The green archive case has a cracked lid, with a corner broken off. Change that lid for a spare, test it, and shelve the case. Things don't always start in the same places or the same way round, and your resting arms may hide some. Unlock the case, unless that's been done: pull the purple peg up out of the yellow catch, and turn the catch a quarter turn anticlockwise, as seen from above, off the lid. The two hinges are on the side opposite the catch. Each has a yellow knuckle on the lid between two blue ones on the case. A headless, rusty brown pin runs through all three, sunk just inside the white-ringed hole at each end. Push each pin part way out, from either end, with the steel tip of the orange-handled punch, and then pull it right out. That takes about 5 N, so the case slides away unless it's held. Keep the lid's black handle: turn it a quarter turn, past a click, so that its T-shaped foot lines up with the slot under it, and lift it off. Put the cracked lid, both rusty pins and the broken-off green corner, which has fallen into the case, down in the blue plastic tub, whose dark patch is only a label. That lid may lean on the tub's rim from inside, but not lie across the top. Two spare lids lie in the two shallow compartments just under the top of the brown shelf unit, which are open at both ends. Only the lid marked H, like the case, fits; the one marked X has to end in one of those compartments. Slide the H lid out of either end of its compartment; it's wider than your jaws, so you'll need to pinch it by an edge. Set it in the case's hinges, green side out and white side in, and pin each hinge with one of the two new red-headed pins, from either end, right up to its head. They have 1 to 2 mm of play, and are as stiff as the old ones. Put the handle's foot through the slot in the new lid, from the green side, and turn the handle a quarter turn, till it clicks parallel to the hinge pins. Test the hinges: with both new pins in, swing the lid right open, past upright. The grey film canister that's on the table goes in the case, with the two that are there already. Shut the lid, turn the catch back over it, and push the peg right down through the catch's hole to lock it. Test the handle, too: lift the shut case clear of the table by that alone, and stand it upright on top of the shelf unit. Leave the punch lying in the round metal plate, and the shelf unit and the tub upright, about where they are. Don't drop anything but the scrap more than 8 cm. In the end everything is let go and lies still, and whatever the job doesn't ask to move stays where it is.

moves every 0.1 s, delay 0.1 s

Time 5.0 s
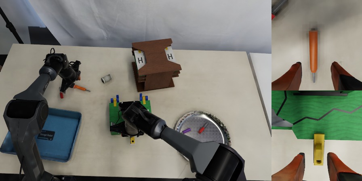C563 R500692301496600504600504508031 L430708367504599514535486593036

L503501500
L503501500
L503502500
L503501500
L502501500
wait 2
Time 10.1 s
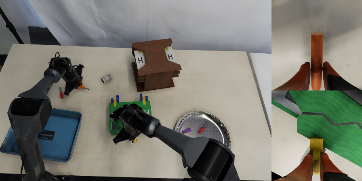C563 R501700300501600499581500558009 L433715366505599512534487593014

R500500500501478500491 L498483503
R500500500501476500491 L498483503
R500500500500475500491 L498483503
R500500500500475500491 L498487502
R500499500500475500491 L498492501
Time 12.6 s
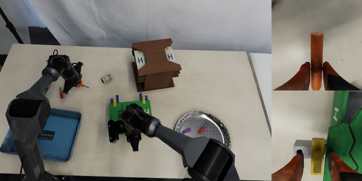C563 R501700300502600499487501599034 L433711367505599513534486593014

hold
hold
hold
hold
R500495501500500501500 L504490490500505500490
R500491501501500502500 L509481479501511501490
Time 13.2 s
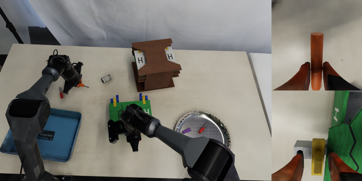C563 R501700300502600499487501599034 L433710367505599513534486593014

R500489501 L511478474501513501490
R499484502502500503500 L514479469501516501490
R499481501502500504500 L514480466501517501490
R499478501503500504500 L515480463501517501490
R500478501503500505500 L514481461501518502490
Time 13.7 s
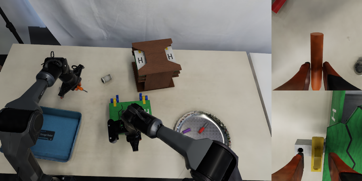C563 R500697300499600501487499599034 L436700356505599515550484585014

R500479501503500505500 L514483460502518501490
R500480501503500504500 L513485460502518501490
R501486501502501503500 L512487460502518501490
R502491501 L513489460503519501490
R501493501 L512492464503517501490
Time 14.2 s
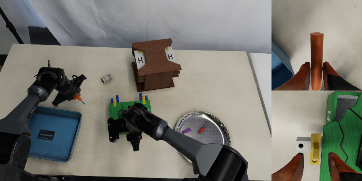C563 R500691301495600505487495599034 L439691340506598517569483570014

R501495501 L513493467503519501490
R502495501 L514493469504522501490
R502495501 L515494471505524502490
R501496501 L515495473505525502490
R501498500 L514497474505525502490
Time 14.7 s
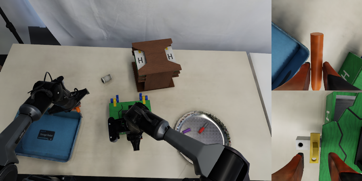C563 R500690301494600505487494599034 L442686326509598520587482547014

L513498474505526502490
L513499474505526502490
L513500474506525502490
L512501474506525502490
L511501474506525502490
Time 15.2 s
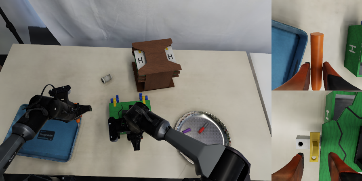C563 R500689301494600505488494599034 L446684315513596524598484513014

L510502474506525503490
L509503474506525503490
L508505474506525503490
L508506475506525503490
L508507475507525503490
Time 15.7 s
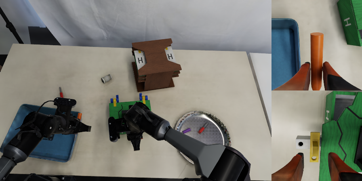C563 R500689301494600505488494599034 L448684303517595527596490475014

L507507476507525503490
L506508476507524503490
L506509476507524503490
L505510477507524503490
L504511477507525503490
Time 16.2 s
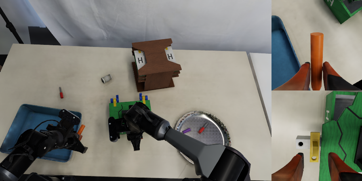C563 R500689301494600505488494599034 L448686294522593530584498446014

L504511478507525503490
L504512478507524503490
L506514482505523504490
L507515485503523505490
L510517492497522507490
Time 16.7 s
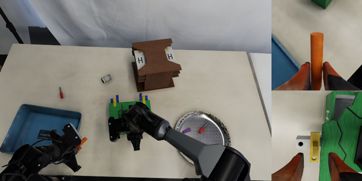C563 R500689301494600505488494599034 L448690285526591531562508422014

L513519497493521509490
L515521500489519510490
L517522502488519510490
L517524502488519509490
L516526501488519509490
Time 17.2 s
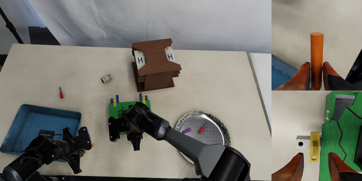C563 R500689301494600505488494599034 L452697284519597514536507407014

L515528499487519509490
L515529498487519509490
L513530496487519508490
L512530495487518508490
L509522495491512505490
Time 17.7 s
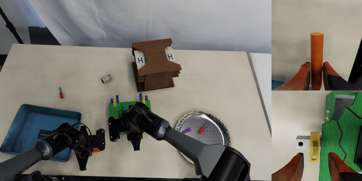C563 R500689301494600505488494599034 L456707284505600494510493401014

L507517496494508503490
L505516496495505501490
L504518497496503501490
L503519497497502500490
L502518497
